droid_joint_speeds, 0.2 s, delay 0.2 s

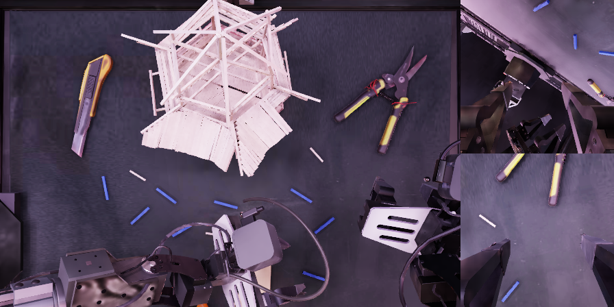R joints 2 -18 39 -32 76 110, 109 -242 164, 51 -8 -86, -17 -99 -1, 57. L joints 1 16 23 33 -7 -68, -11 -89 130, -4 -86 -51, 81 27 -52, 57. Camera 146 -8 698, 2 1 -100, -1 -100 -1

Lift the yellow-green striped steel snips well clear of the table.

[-0.16, 0.03, -0.11, 0.01, 0.02, -0.11, 0.00, 0.00, 0.00, 0.00, 0.00, 0.00, 0.00, 0.01]
